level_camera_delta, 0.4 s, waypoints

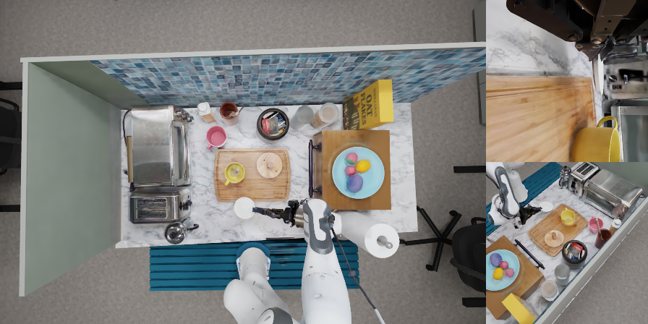R 50 954 -209, -86 51 5, -50 -86 5, 7. Camera 1061, -2 100 4, 100 2 0

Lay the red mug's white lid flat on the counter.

R522572443502490501493
